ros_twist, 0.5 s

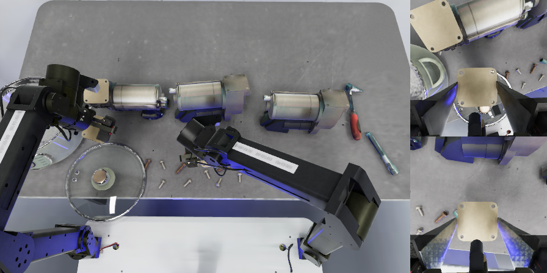R 246 -34 92, 30 1 -95, 12 -99 2, 70. L 294 269 171, 21 -9 -97, -34 -94 2, 70. Camera 9 -13 861, 35 0 -94, 0 -100 0

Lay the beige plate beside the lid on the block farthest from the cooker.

right_twist: {linear: {x: 0.000, y: -0.102, z: 0.034}, angular: {x: 0.00, y: 0.00, z: -0.03}}
right_gripper: {position: 0.055}
left_twist: {linear: {x: -0.002, y: -0.144, z: -0.040}, angular: {x: 0.00, y: 0.00, z: -0.01}}
left_gripper: {position: 0.055}
